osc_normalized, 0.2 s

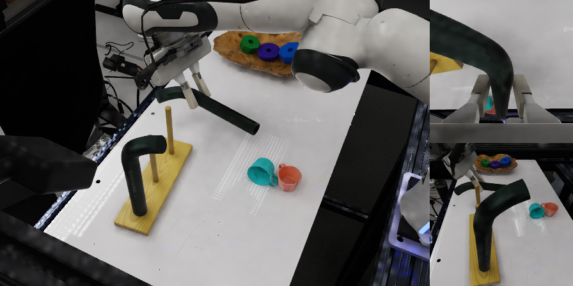R 632 -41 83, -52 16 -84, -21 -98 -6, 35. Camera 229 709 870, 28 -60 -75, -90 -43 0

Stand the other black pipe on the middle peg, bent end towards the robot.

[0.025, 0.070, 0.074, 0.159, -0.074, 0.097, 1.00]
